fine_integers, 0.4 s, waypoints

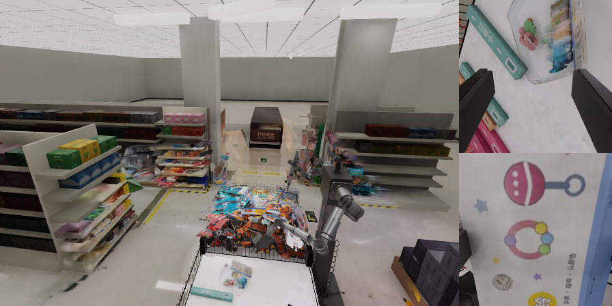R 347 -450 313, 18 27 -95, -15 -94 -30, 70. L 684 540 278, 56 22 -80, -64 -50 -58, 44. Camera 668 1935 1596, 14 -93 -34, -99 -15 0
34675,-45033,31331,-28294,2602,-2233,7046,68390,53975,27839,-23045,12036,-5644,4421

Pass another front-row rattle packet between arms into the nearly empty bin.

34521,-46083,36245,-28236,2600,-2468,5477,68384,53966,27818,-23045,12035,-5643,4536
